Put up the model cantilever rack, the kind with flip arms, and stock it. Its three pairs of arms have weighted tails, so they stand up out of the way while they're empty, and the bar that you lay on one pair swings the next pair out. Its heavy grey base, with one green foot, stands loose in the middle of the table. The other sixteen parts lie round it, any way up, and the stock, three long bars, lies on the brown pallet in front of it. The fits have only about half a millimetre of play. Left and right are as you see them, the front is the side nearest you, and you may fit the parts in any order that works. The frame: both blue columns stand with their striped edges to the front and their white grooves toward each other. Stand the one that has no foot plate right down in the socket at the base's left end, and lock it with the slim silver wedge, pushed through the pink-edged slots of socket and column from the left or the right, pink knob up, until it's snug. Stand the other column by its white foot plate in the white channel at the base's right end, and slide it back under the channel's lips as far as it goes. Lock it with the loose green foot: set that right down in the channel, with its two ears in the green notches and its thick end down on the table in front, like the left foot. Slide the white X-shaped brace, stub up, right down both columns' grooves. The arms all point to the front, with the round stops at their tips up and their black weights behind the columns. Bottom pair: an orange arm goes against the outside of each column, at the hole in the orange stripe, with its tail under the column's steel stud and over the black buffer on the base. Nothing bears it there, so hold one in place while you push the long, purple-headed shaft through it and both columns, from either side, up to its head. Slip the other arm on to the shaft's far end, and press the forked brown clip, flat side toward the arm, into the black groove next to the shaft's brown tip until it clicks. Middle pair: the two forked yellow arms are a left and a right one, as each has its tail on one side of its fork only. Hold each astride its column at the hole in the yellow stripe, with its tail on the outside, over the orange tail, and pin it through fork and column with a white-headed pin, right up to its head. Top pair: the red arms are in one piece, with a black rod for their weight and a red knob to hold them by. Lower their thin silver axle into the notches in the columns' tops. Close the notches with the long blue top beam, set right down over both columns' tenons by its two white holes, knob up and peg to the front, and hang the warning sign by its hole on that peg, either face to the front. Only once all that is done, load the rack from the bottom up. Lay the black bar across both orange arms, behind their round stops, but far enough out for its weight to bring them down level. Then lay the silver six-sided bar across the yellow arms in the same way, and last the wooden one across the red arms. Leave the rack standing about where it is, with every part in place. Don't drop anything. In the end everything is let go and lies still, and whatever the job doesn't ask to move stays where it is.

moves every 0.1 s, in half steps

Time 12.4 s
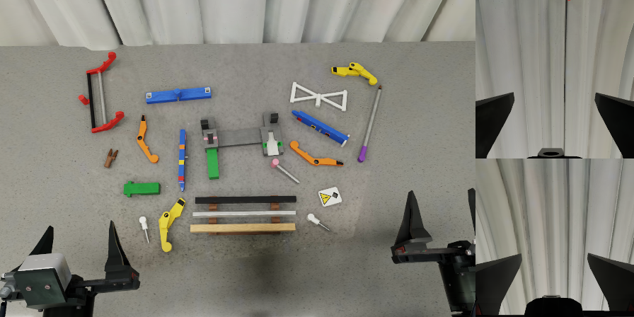C568 R574615283495503600400498496085 L446622273492514599400498492085

R489504505496494500500 L503510510492500499500
R477508512490488497500 L508518523486500499500
R460508518486480495494 L512524537478500498491
R450508523484474494494 L515524550476500498491
R443510527480470494491 L516526558472500499486
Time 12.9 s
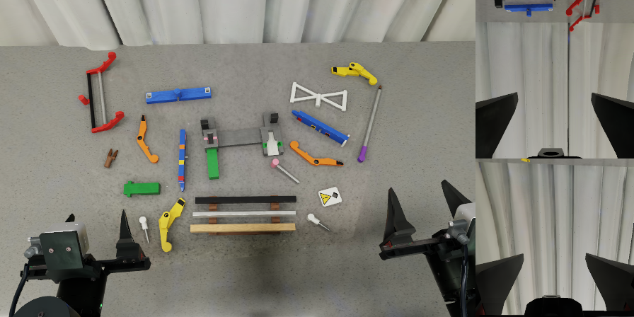C568 R566619287483517597401499483078 L448631280493535594400498493075

R441510526480468494494 L518528560470500499490
R458504516488478497500 L512516539482500498494
R458506516488478497494 L512524539480500498490
R450510523482474494494 L515534550472500497491
R460506518488480497500 L512524537478500498495
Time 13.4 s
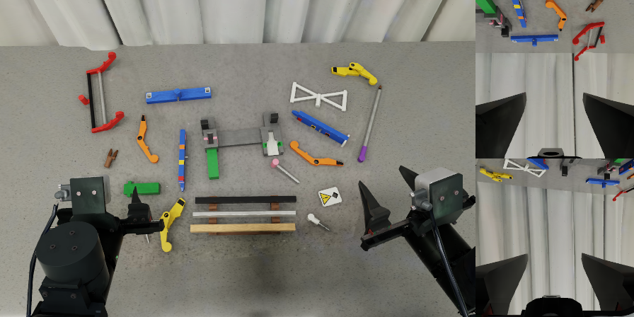C568 R556623292467532589406498466069 L451637291494553585400498494059

R460506516488480497494 L513530535476500500490
R452512521482474494495 L518544546468500499491
R460510516486478497500 L515534534474500499495
R458514514484478496494 L513536531474500499490
R450518519480474494494 L516544544466502499490
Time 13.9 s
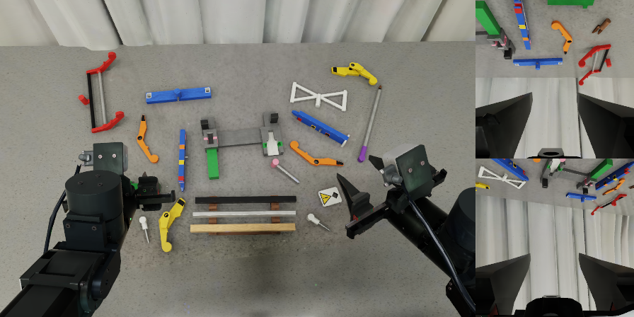C568 R546626297453545576414495450060 L455645301494571570400498494044

R460514514484478496500 L513536531474502497495
R459516512484478496494 L515538528472502497490
R450518517478474494494 L518548540464502498491
R461514512484478496500 L517538530472502497495
R461518510482478496494 L518542526470502497494
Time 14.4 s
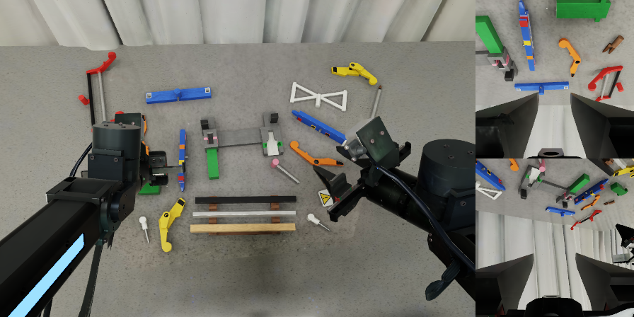C568 R537629301443556560423490437052 L457653310496585553400499495032

R450522515478474494495 L520548538464502498495
R461516510482478496500 L516540526472502499500
R461518508482478496495 L516546520470502499500
R452522513478474496495 L519552534464500498500
R461518508482478496500 L518544526470502497500
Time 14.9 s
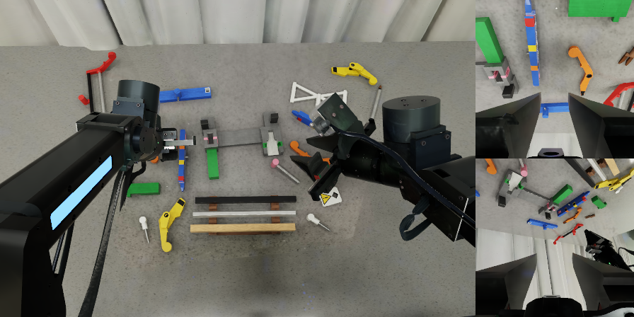C568 R527632306437566541435483426045 L461662321497594533400499495028

R461520506480478496500 L516546518468502497500
R453522511476474496500 L517550530462502498500
R461520506480478496500 L514546519468502499500
R459522504478476496500 L515550512466502499500
R451522511476470496500 L520554526464502498500
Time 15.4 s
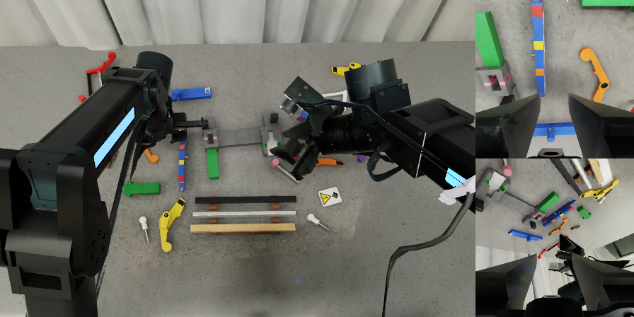C568 R518635311434573519447474419044 L464671331499599513400499496028

R464520502480478496500 L515548512470502499500
R464522498478476496500 L511546493472500499500
R453522509474472495500 L512544503476500498500
R464522500478478498500 L508538499482502498500
R469522493478480496500 L504526482484502500500
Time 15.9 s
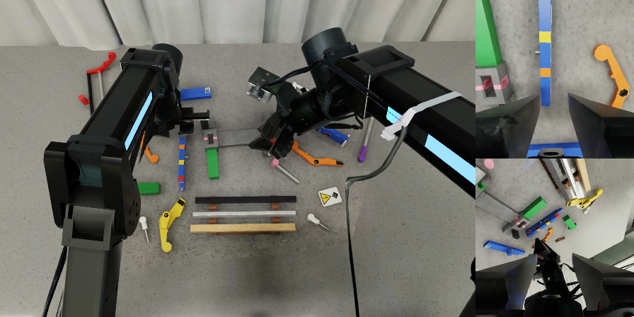C568 R509639315436577497460464416044 L466679335500600499400500496028

R466516503480480496500 L503512486492502501500
R464520500480480498500 L503510490494502499500
R477518492482486498500 L503512488494502499500
R483514492484488498500 L503512488494502499500
R482512494486488499500 L501512490
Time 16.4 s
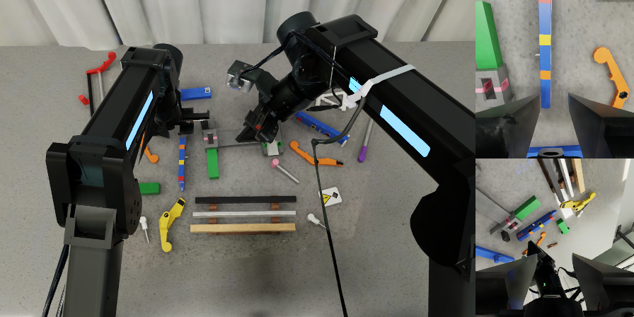C568 R503640318439577484468457415044 L466679334500600497400500496028

R483514492486488499500 L503508492
R485514490486490499500 L502504496
R485514492486490499500
R485514492486490499500
R485514490486490499500
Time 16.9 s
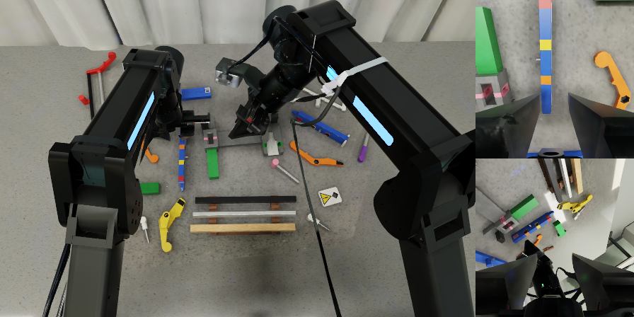C568 R500642320441577476474454415044 L466680333500600496400500497028

R489512487488494501500
R493510485490496501500
R497508490494498501500
R497508490494498501500
R497508492494500501500
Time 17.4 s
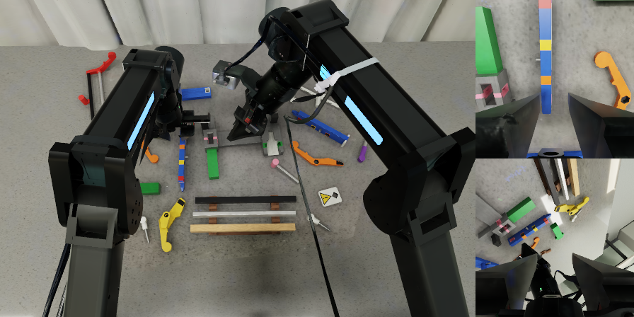C568 R499642319442577473475451416044 L466680333500600496400500497028

R495504493
R497506494
R497506494
R498504496
hold
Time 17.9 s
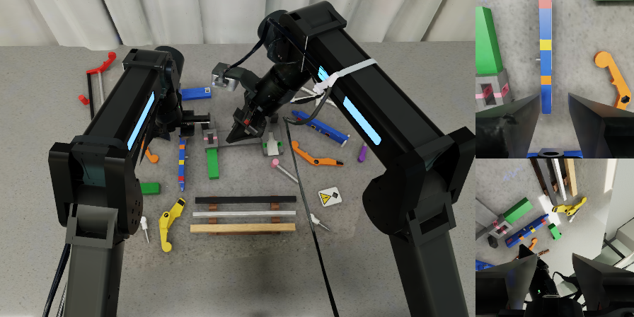C568 R499643319441576471475450417044 L466680333500600496400500497028

hold
hold
hold
L507508491
L514516481
L518518480
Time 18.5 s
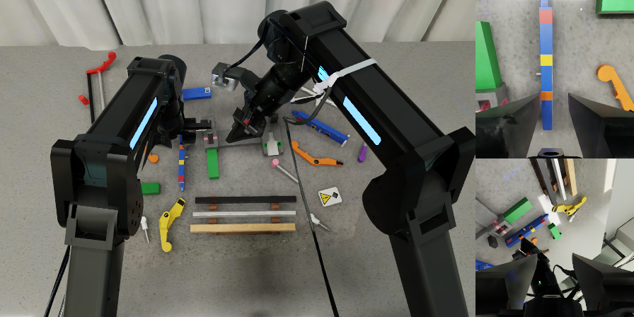C568 R499643319441576471475450417044 L467684329500600493400500497028

L519510492506498501500
L512502499508498501500
L506504503506498501500
L501506508
L499508508
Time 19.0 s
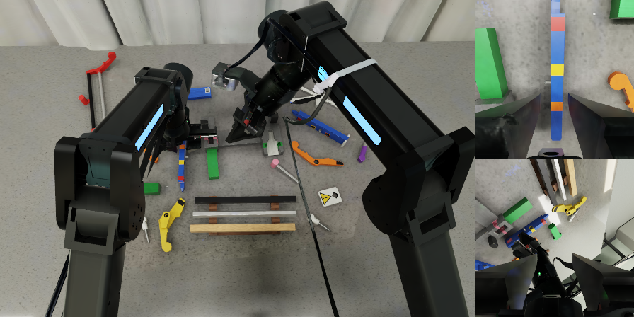C568 R499643319441576471475449417044 L469686328500600496400500497028

L500506502
L498510500
L498514500
L498518500
L498516500
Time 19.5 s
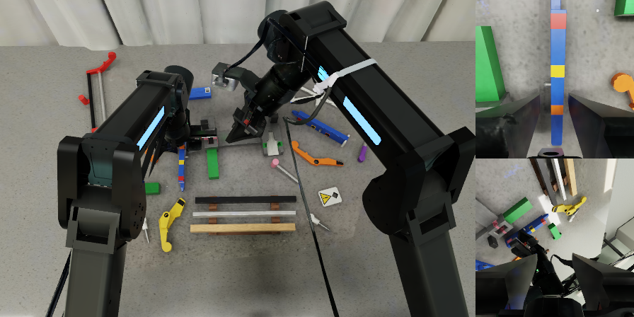C568 R499643319441576471475449417044 L469689329500600496400500497028

L498510500500498500472
L498504500500498500472
L500502500500498500486
L500502502500498500489
L498502502500498500489
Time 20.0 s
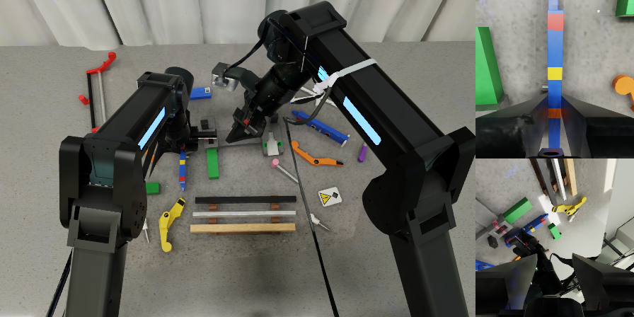C568 R499643319441576471475449417044 L469689328500600496400500497012

L498500500502498500489
L500500500
hold
hold
hold
R495510491 L490490497
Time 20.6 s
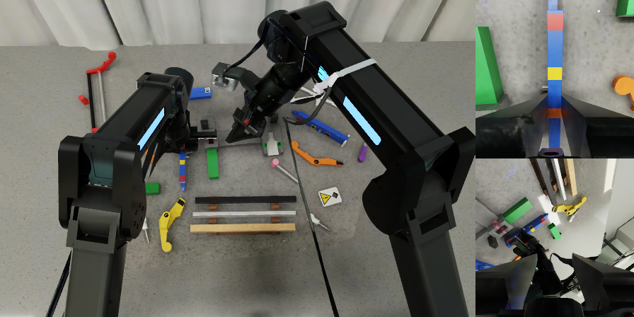C568 R499644318442576471475449418044 L469689328500600496400500496012

R492518481 L479478492502502502490
R484522474 L459462486506510505490
R478518476 L443448486511518509490
R483510486 L456454500511516507490
R485510490 L460452500515522512490
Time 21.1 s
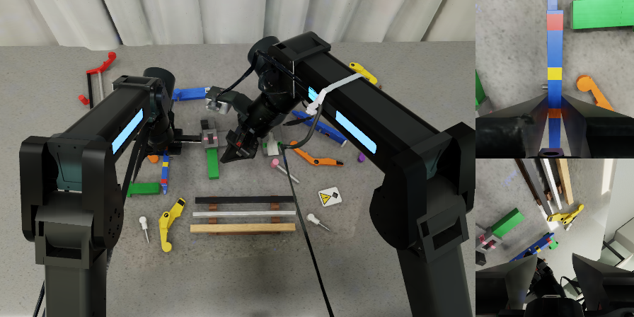C568 R496651311442576469475448418044 L460683325497600501400497503012

R485512488 L459444488517530514490
R487508493 L468450497515526512490
R492496499 L472450503517528512490
R499490506 L473450491517534516490
R502490504 L473442491518538518490
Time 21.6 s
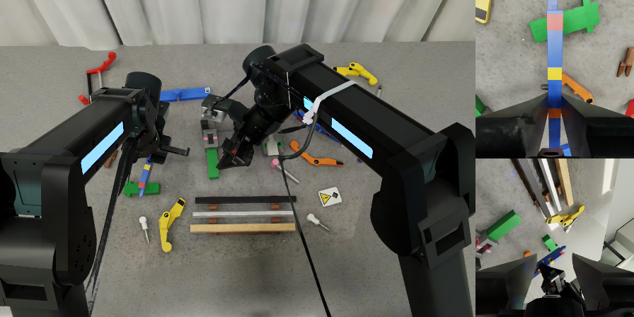C568 R494653309442576470475448418044 L454674321490599510403488522012

R502490504 L476442498522540520490
R502490504 L484450494520542520490
R502492504 L492452495520542522490
R502496502 L498454498518542522490
L502456498518542522490
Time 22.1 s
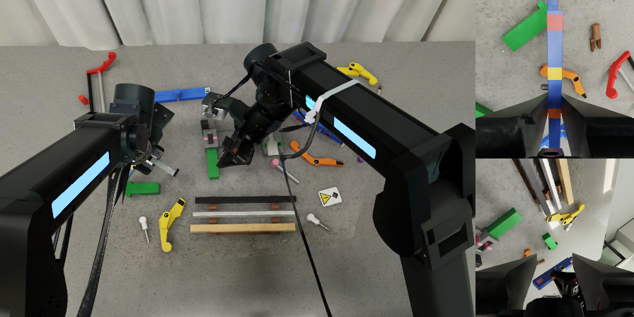C568 R494652310442576471475449418044 L451665318482594528417470547012

L502460496518542522490
L505462494518540524490
L510464497516540524490
L512464497516540524490
L514466497516540526490
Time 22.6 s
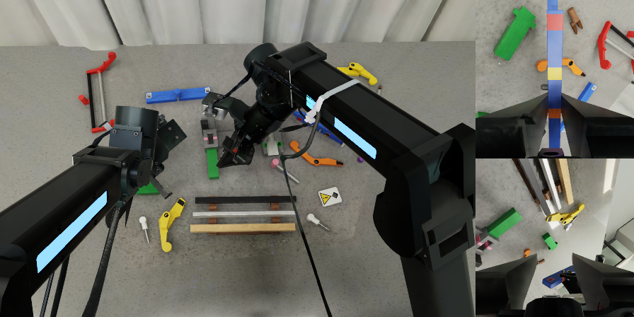C568 R494652310442576471475449418044 L452659314478587545444451567012

L517468496516540526490
L518470498516540526490
L520472498514538525490
L522474498513538527490
L524476496513538527490
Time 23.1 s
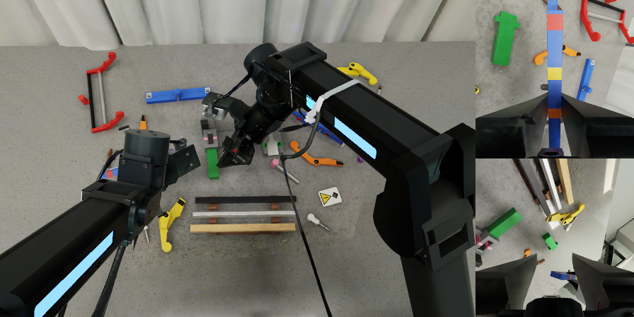C568 R494652310442576471475449418044 L456656311478579558476438575012

L526478497514538525490
L528478497516538526490
L530480497515538528490
L534482497515538528490
L536484498514538525490
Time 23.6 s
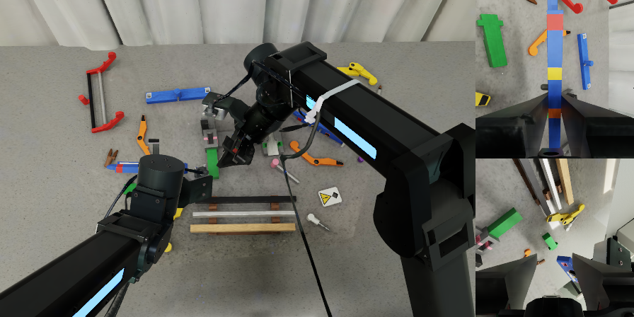C568 R494652310442576471475449418044 L463656307483570569512432572012

L536486498514538525490
L538488500516538526490
L540490498516538526490
L544494498516538526490
L547500497514538525490
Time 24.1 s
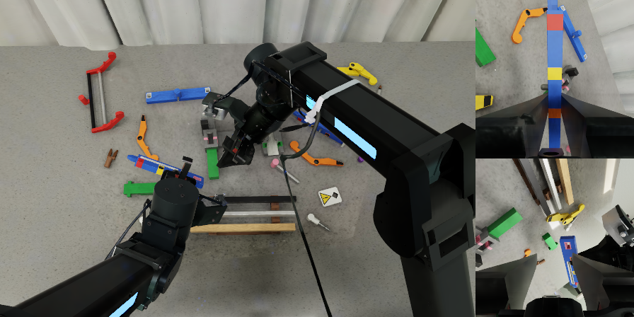C568 R494652310442576471475449418044 L471656305491563577542432560012

L549502497514538523490
L551504497516538522490
L555508497516540522490
L559510498516542522490
L560512498516540520490
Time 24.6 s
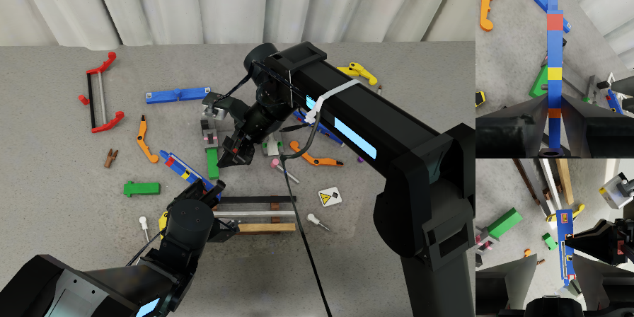C568 R494652310442576471475449418044 L483662303506556583571439535012

L559514496515536515490
L546508498513528511490
L536506500511520507490
L532506499508514505490
L528506499506512505490
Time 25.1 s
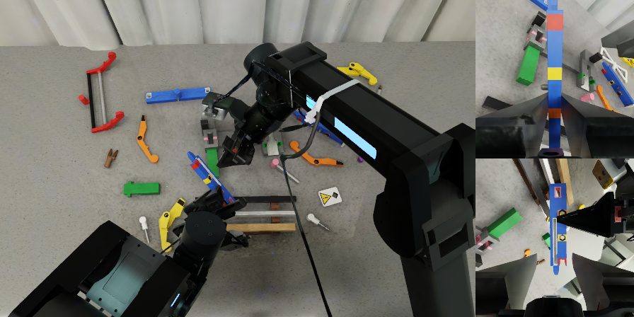C568 R494652310442576471475449418044 L491667301517553583580443520012

L524502502506510503490
L520500502506508503490
L520498502506508501490
L520500502506508501490
L518500502506508503490
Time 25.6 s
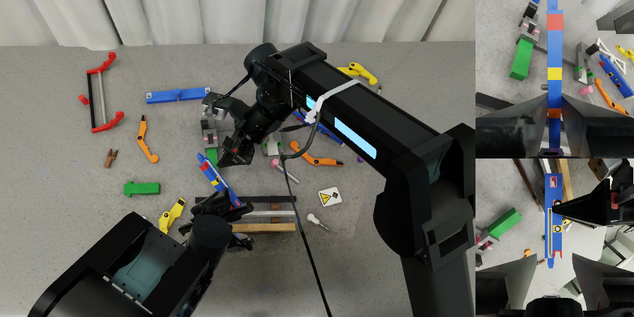C568 R494652310442576471475449418044 L495669301520551583582445514012

L518500500504508502490
L514496501504506500490
L510494501
L506492503
L506492503
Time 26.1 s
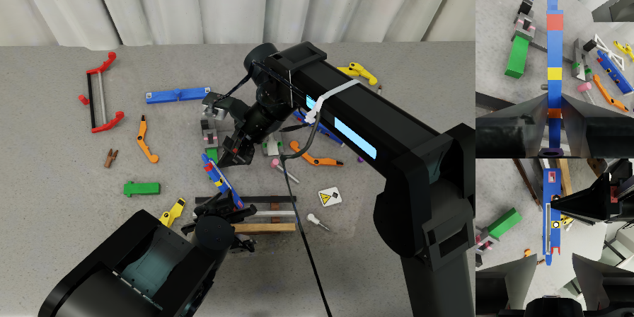C568 R494652310442576471475449418044 L497670301522551583583445512012

L506492503
L504494502
L504494502
L504494502
L502496500
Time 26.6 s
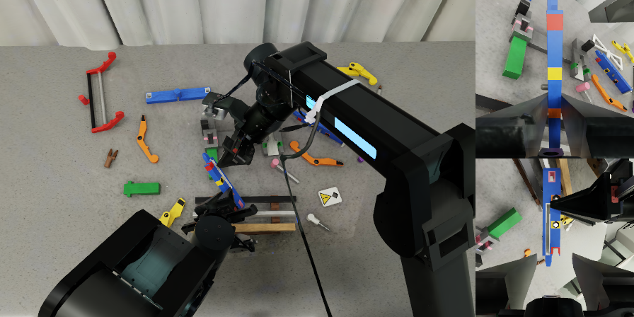C568 R494652310442576471475449418044 L497670301522550584583445511012

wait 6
R492516495498500500500
R489528493
R487526493
R485526490
R485526490
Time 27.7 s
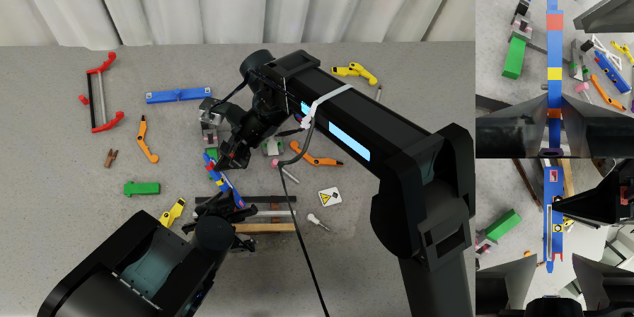C568 R493655309441576471475449418044 L497670301523550584583445510012

R485526490
R491518493
R492516495
R490518495
R489522493
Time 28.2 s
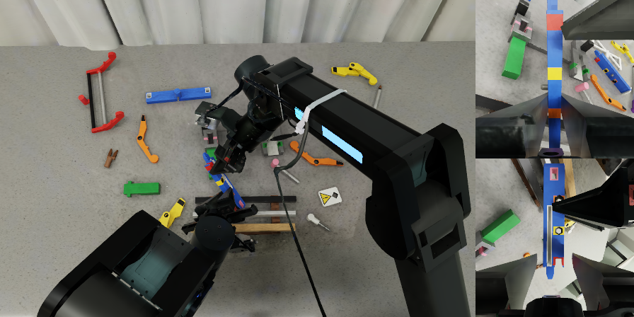C568 R490658308441576471475449417044 L497670301523550584583445510012

R487522491
R491518493
R495514493496500500460
R498512496496500500460
R499510494496498500470
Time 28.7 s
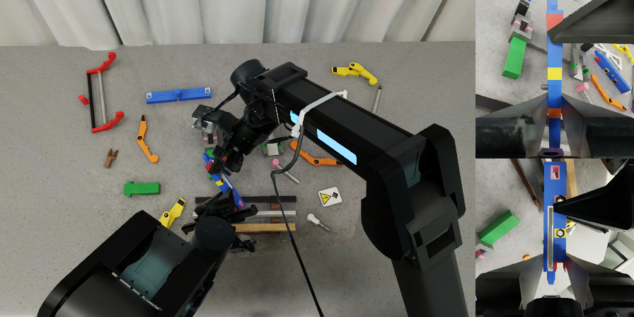C568 R489660308441576471475450417027 L497670301522550584583445510012

R499508494496498500473
R499508494496500500473
R498506496498500500473
R498504496
R498504496 L502496504
R500504496 L502496504
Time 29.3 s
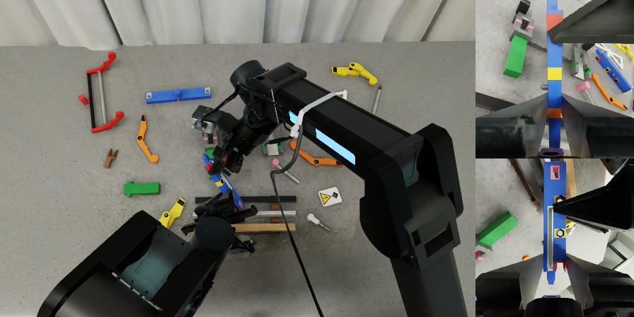C568 R489660308441576471475449418027 L497670301522551583583446511012

R498504496 L502498502
R498502498 L502496504
L502496504
L502496504
L502496504
L502496502
L502496502
L502496502
L502496502
L502496502
L500498502
L500500500
L500498500500500500515
L500498500500500500515
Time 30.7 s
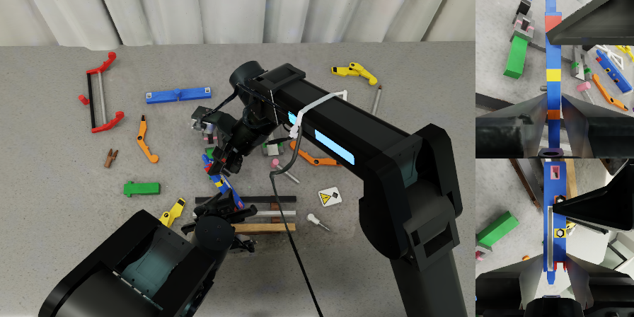C568 R489661307442576471475449417027 L497670301523550583583445510019

L500500498498500500512
R504496500 L496502498
R504496500 L496502498
R504496500 L496504498
R504498500 L496504498
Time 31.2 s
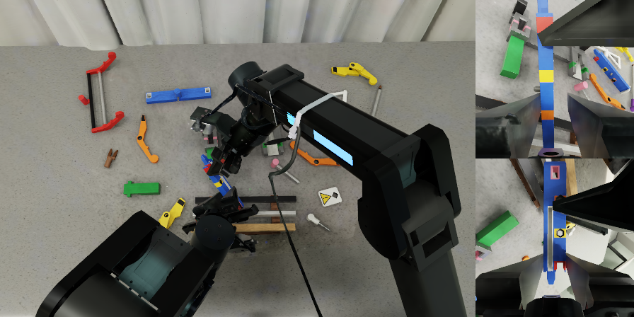C568 R488661307442576471475449417027 L498669301523550583583445510026

R503492508503500506490 L491496485
R502486518509498511490 L487488473
R500480536519496516490 L481484464
R493468552528494525490 L480490454
R488460559533492531490 L472496439494500503500
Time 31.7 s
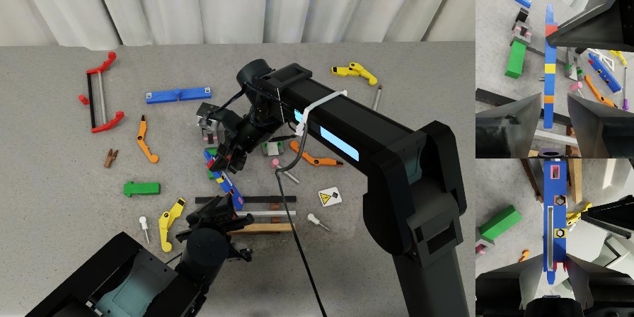C568 R489660311436572473482451415027 L495663295523548585583444509026

R486454561537490534490 L460496432494500503500
R488462545528492525490 L471504451494500503500
R488462545528494527490 L486512477494500503500
R487458551531492531490 L495516487494502503500
R488454563537492534490 L495518487492502503500
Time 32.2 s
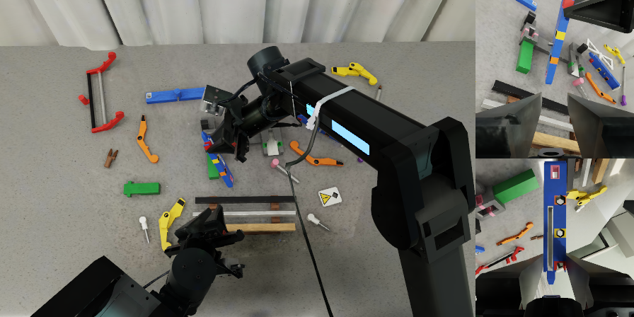C568 R488654319424562481495465407027 L491661289523547585582444509026

R488454563537492536490 L495518487492502503500
R488464557535490534490 L495520487492500503500
R491470551533490531490 L495516489494500503500
R492474541526494523490 L497510494
R492476537524496520490 L498508496
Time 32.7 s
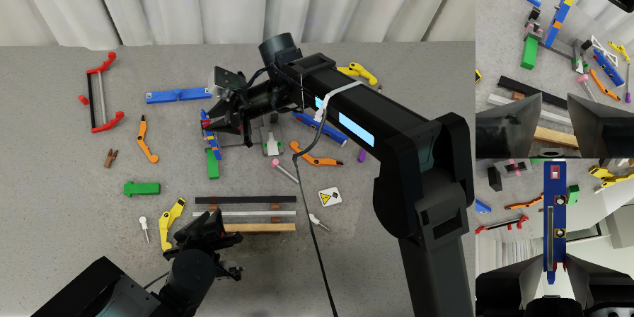C568 R486650329413548487505482402027 L490663288522550584583446511026

R493478533522496518490 L500504498
R495480534520496518490
R497480530519496516490
R498482522515498512490
R498486522515498512490
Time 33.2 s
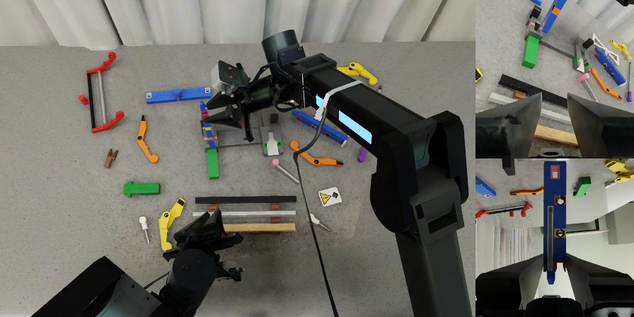C568 R485649332410542488509490401027 L490663288522550584583446511026

R498492524515498512490
R497496526517498512490
R498492520513498509490
R498486516511498507490
R499484512510500505490
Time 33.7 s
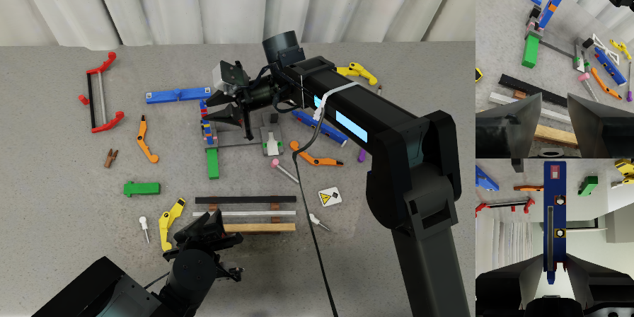C568 R485650335408538488511495401027 L490663288522550584583446511026

R501486512508500505490
R501486512508500505490
R501486512508500505490
R501492508506500503490
R500494504
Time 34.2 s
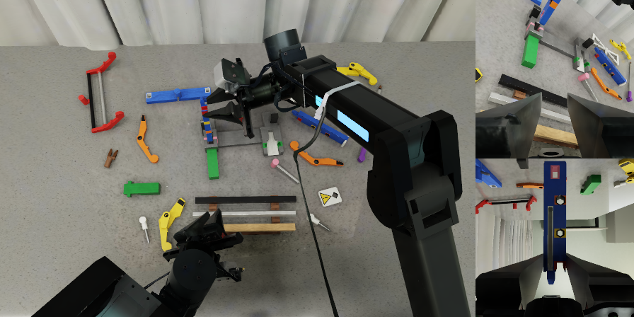C568 R485649336408537489511498401027 L490663288522550584583446511026

R500496502
hold
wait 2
R502506502
R502516502
R502520502
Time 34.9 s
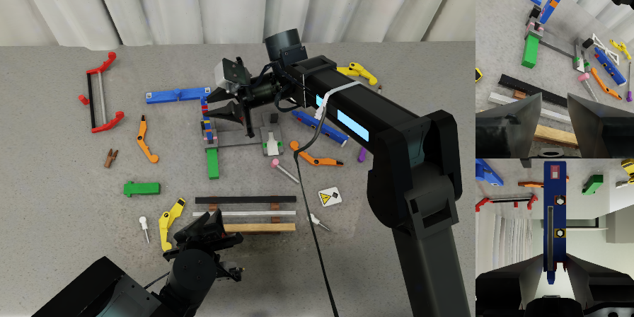C568 R485649336407536489511499401027 L490663288522550584583446511026

R502524502
R502522502500502500490
R502520502
R502516502
R502514502
